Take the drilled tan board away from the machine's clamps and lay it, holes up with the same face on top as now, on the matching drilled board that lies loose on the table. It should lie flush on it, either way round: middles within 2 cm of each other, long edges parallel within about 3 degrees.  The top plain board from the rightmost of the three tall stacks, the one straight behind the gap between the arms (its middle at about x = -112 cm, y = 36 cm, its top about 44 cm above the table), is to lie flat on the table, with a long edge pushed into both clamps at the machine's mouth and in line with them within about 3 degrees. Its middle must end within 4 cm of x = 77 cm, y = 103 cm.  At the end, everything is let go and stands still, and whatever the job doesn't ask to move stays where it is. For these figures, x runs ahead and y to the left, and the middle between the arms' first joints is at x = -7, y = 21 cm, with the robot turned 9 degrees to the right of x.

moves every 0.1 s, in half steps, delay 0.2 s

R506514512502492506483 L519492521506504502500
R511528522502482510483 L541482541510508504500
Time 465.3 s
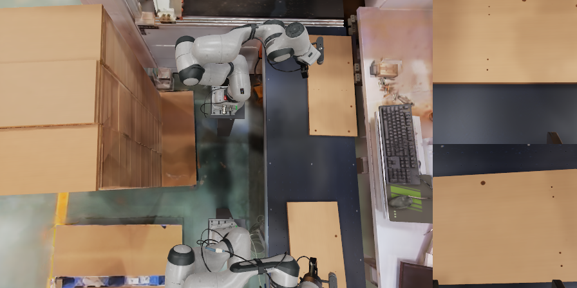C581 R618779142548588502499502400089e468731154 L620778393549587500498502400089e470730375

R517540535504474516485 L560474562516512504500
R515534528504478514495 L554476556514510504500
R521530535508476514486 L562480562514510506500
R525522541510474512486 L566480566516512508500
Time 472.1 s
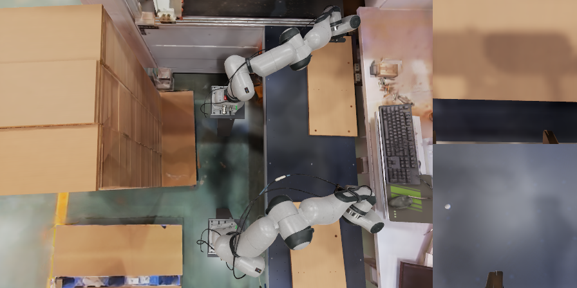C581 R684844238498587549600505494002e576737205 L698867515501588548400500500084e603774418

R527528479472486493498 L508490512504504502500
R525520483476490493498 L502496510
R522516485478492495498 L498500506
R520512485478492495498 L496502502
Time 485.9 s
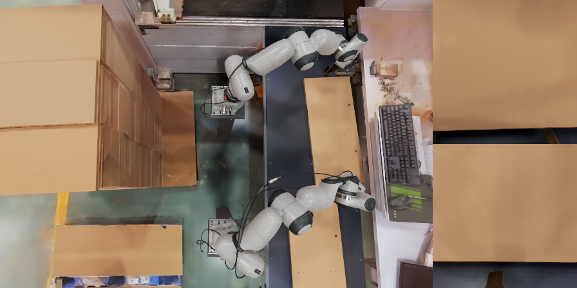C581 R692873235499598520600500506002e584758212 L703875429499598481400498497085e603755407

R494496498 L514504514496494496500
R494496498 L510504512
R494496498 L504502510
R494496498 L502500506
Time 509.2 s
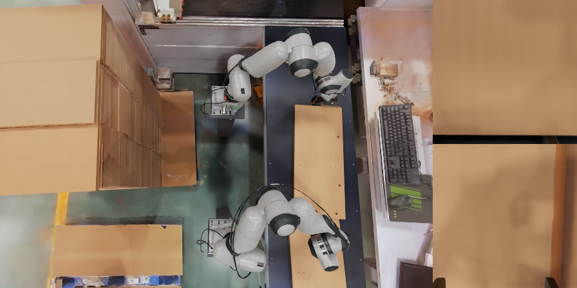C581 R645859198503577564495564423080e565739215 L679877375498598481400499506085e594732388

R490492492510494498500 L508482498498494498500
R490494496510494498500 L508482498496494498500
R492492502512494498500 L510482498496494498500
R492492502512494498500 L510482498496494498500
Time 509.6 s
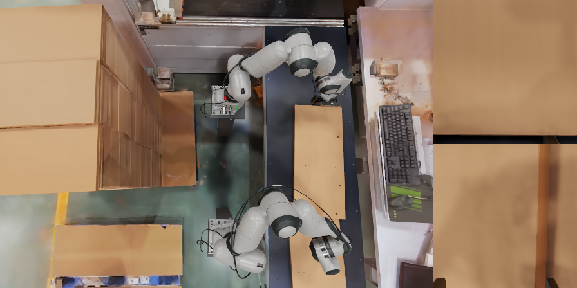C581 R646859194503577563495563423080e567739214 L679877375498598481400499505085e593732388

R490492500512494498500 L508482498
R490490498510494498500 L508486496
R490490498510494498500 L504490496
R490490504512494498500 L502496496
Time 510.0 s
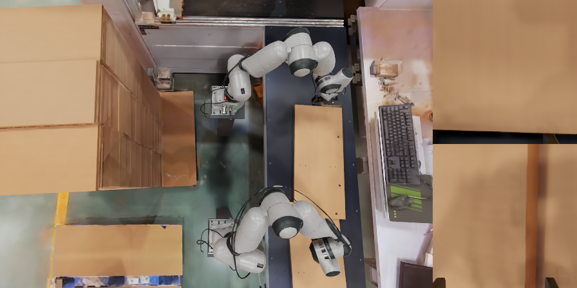C581 R645859191503578563495563422080e568739213 L679876375499598480400499503085e593731388

R492488508512496496500 L500498496
R494488510512496496500 L500498496
R494488512512496496500 L500498496
R494488512512496496500 L500498496
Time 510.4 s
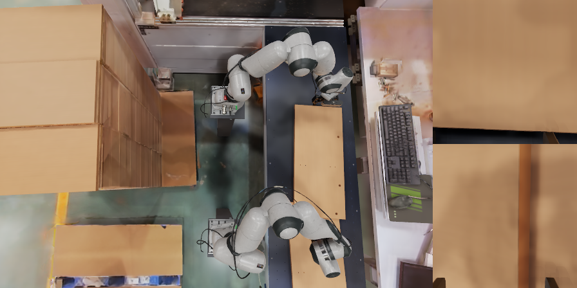C581 R645859190502578562495562422080e568739213 L680875376499598479400500502085e593731388

R494488512512496496500 L500498496
R494488510512496498500 L500498496
R496490508508498498500 L500498496
R498494508506500498500 L500498496
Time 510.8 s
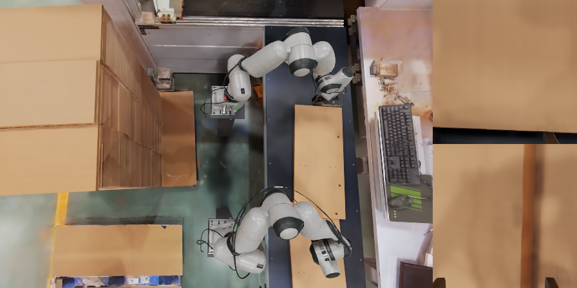C581 R645859190502577564496564423080e568739212 L680875376499598479400500502085e593731388

R498498506 L500498496
R498500506 L500498496
hold
hold
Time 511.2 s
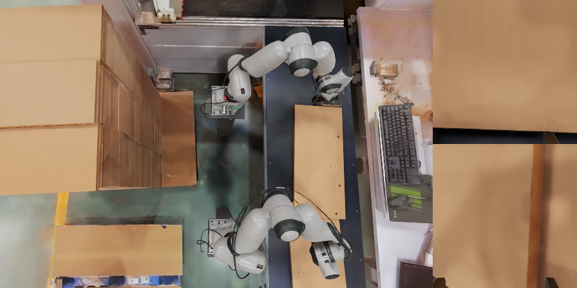C581 R644857191502574567498567426080e569738211 L680875375499598479400500503085e593731388

R500504498
R500504498
R502502498
R502502498
R502502498
R502502498
R502502498
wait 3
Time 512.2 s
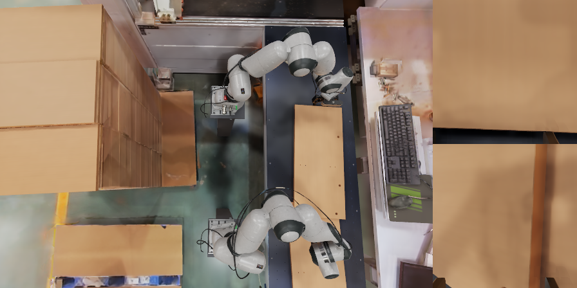C581 R644857192502574567497567426080e569737210 L680875375499598479400500503085e593731388

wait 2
R494474490 L500498496500502500500
R491446480 L500500496500504500500
R483420469 L502500496500506502500
R481426477 L502504496
R472418489508500506500e465440465 L500508490
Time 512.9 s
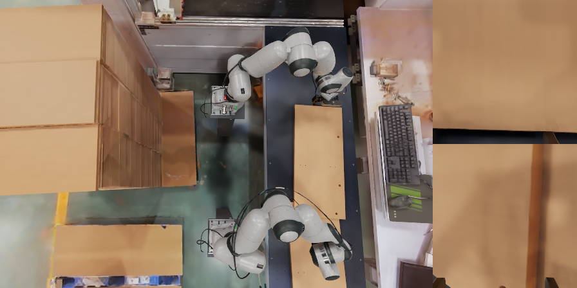C581 R644856190503575566498566425080e569737211 L680875375499598479400500504085e593731388

R466412499512500508500e461436457 L500512486
R468416503512500510500 L501514482
R465414523520500513500 L499514478
R463418545526500515500 L499514472498502502500
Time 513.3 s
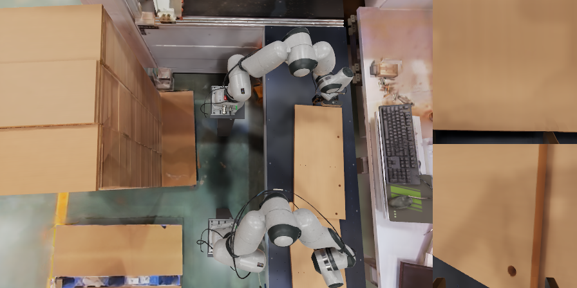C581 R642845185503576565499565424080e564731208 L680875375499598479400500505085e593731388

R458430571531498519500 L497514466
R457440587533496523500 L495516458
R461452583531496521500e485458454 L495518454
R465458587531496523500e492460450 L494518446496500502500
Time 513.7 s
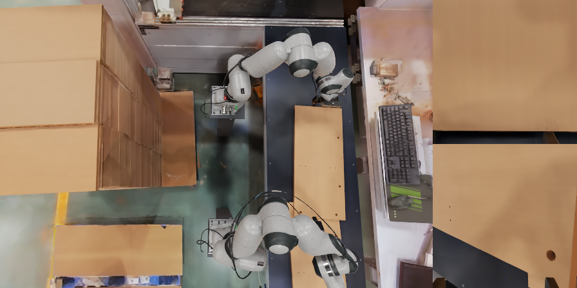C581 R639835191500568573496573432080e560725203 L680875373499598479400500506085e593731387

R465460595533496523500 L492520440
R465458599535496523500 L492520440
R467450597537496523500 L492520440
R471446595537498523500 L492520440
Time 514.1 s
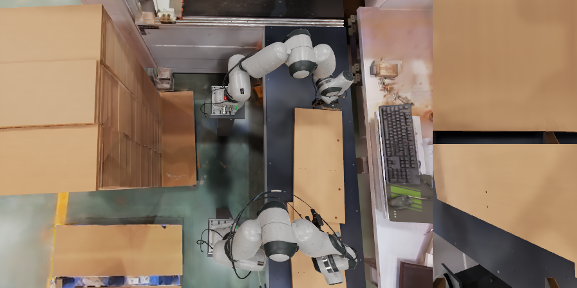C581 R634832204493558581491581442080e559721199 L679875368498598478400500506085e593731385

R475442589537498523500e511476452 L494518444
R475438587537498523495e512476450 L494518444
R473430587539496523495 L496520444
R475424585539496523500 L496520446
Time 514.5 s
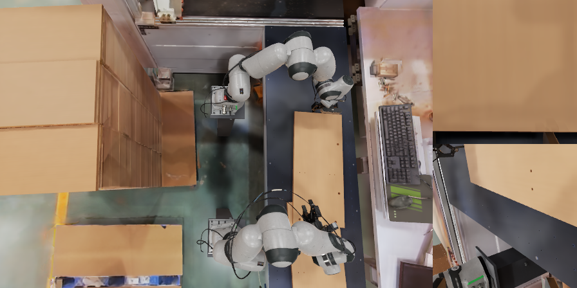C581 R630828216486546588486587453080e558719196 L678875363497597478400499506085e593731383

R473422583537494523500 L496518446
R474420577535494523500 L496522444
R474418573535492523500e507488470 L498520444
R484436550526494517500e507490474 L499520456
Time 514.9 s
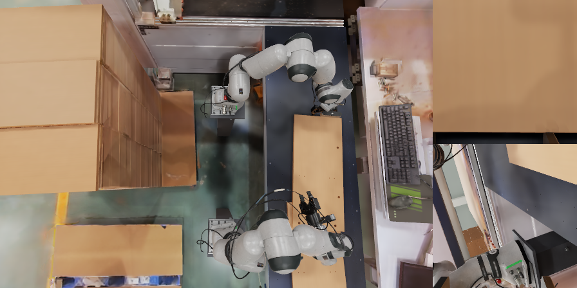C581 R624819232480526594478593470075e559716191 L677876356497597478400498507085e593731381

R483432547526494517500 L499518456
R480424549527492519500 L499518456
R472416561529490521500 L499518452
R478434549521492519500 L501520456
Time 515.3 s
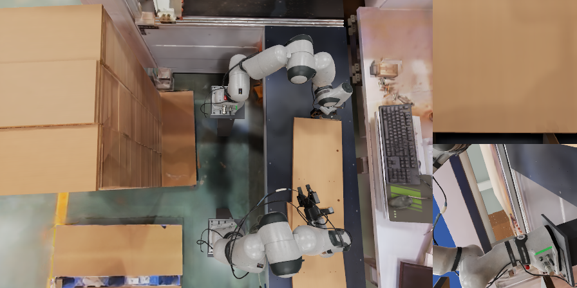C581 R620812241475512596473594481075e559715189 L676876352497597478400498507085e593731379

R476432549521492519500 L501520452
R472424549523490519500 L502520450498496498500
R466414555527488519500 L502522446
R471432545522490517500e496492484 L503522454
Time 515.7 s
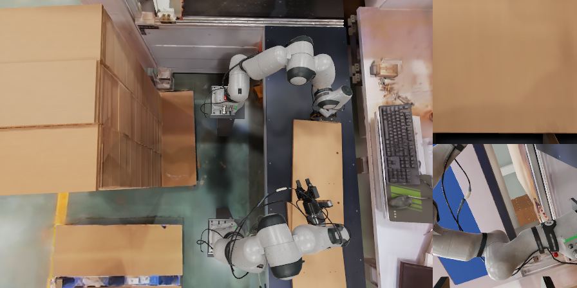C581 R616803250471500596468594491075e558714187 L675876348497597478400498507085e593731377

R469430545520488517500e495490482 L503522452
R465422543522488517500 L503522452
R463410545523486519500 L504524448
R473426533520490517500 L505524454
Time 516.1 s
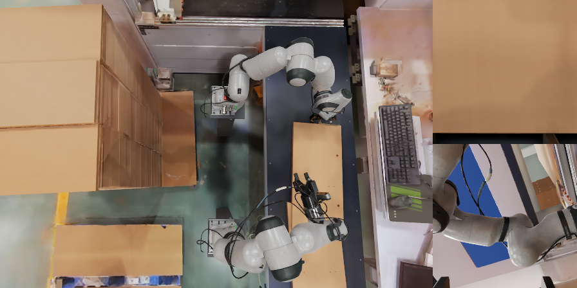C581 R611795257467489594464593498075e557713186 L674876344497597477400498507085e593731376

R469426533518488515495 L506524450
R463422535520488515495 L506524448
R455412541522484517500 L506526444
R461428535516486514500 L507524452
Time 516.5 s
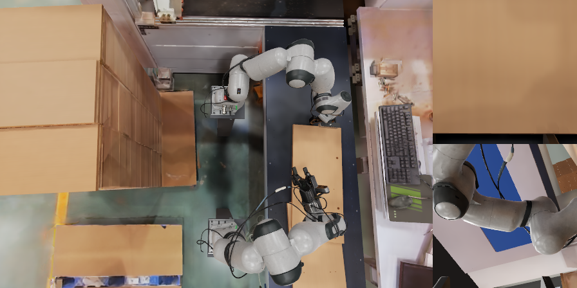C581 R605784264464477590460591507072e555711183 L673877339497597477400498506085e593731374

R459430531516486512500 L508526448
R457424529516486512500 L508526448
R451414531518484515500 L510524444498496496500
R459430525514486512500 L510526450
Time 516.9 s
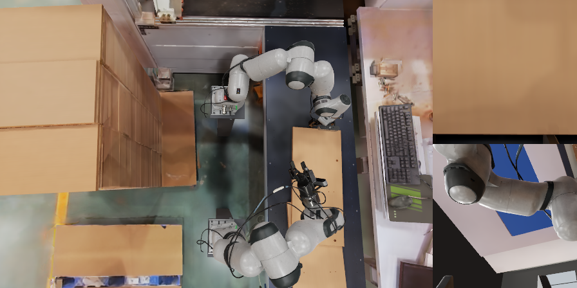C581 R599774270460468586456589512070e553710181 L672877335497597477400498506085e593731372

R453428525514486512500 L510526448
R451426525514486512500 L510522448
R443418528516484512500 L510522444
R453434523512488510500 L512522450
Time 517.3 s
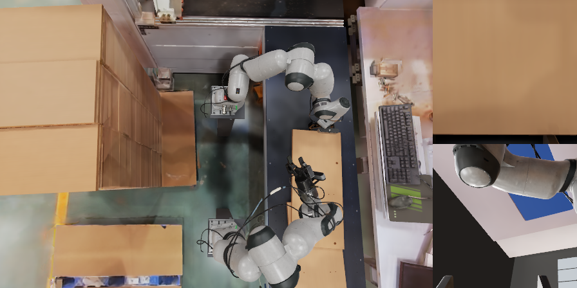C581 R592764275456460581453587517070e551708178 L672877331497597477400498506085e593731370

R449432520510488510500 L512520448
R447432520510488510500 L514522446
R441424524510486510500 L514524442
R451440521506488510500 L516524448
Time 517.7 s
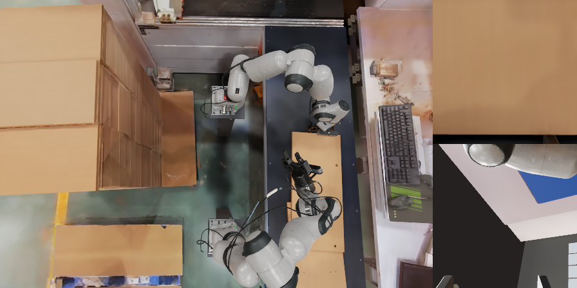C581 R584754279452454575450584521070e548707175 L670877327497597477400498506085e592732368

R449440520506488508495 L516528444498496496500
R445436518506488508495 L516528444498496496500
R437430520506488508500 L516528440498496496500
R449442518504490508500 L516530446
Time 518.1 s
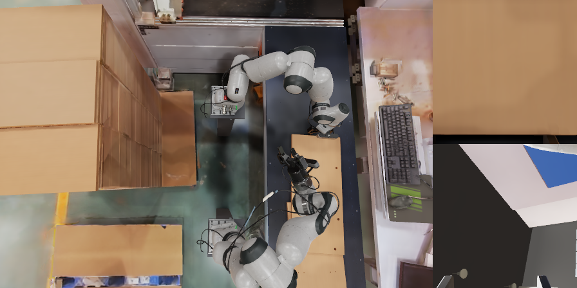C581 R576744283449449569448582522067e546705170 L670877322497597477400498505085e592732367

R446444514504490506500 L516530444
R442442512502490506500 L516534442
R434436512504488506500 L516530440
R446448510502490506500 L518532447
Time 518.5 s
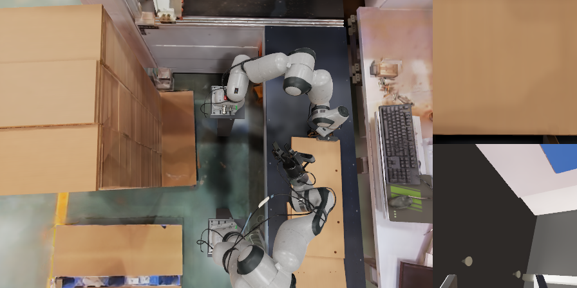C581 R567735286446446565447581524065e544704165 L669877318497597477400498505085e592732365

R442448510502490506500 L516530446
R436448510500490504500 L516530446498496498500
R426442510500490504500e479496463 L516532442
R440452508500492504500e481498471 L516534448
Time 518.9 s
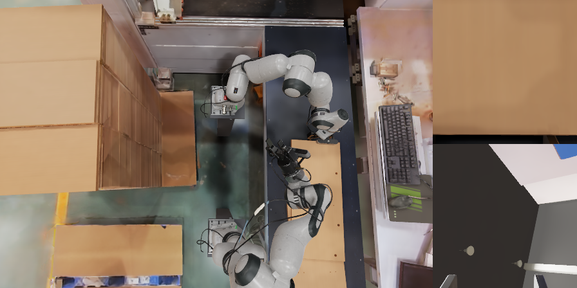C581 R558726288443444561446581524065e542703159 L669877313498597477400499505085e592733363

R438452504498492504500 L516536444
R440456502498492502500 L514532442
R434452498498492502500 L514532440
R452464497498492502500 L514532446
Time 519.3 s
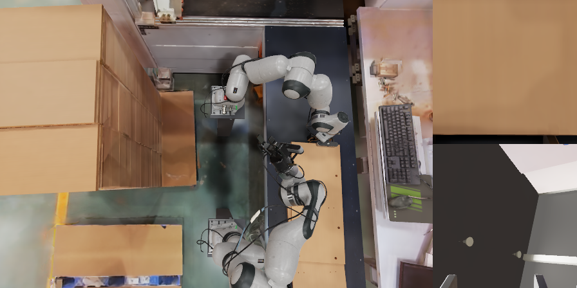C581 R546718290441444558447581524065e540703154 L669877309498597477400499505085e592734361

R446464494496494502500 L514536444
R440466494496494500500 L514530446498496498500
R428460494496494500500 L514530442
R442470492496494502500 L514528450
